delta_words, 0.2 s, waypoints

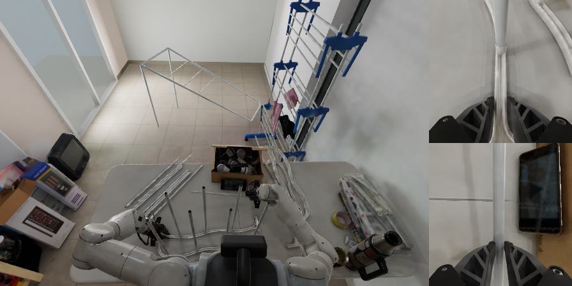R 230 1116 591, -26 89 37, 5 -38 93, 11. L -254 1183 382, 53 85 -3, -6 0 -100, 14. Camera 1196, 1 74 68, 100 -1 0

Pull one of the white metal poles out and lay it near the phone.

R left 3 down 10 away 10 ccw 1 tipright 4 close 11 L right 0 tipaway 0 close 14
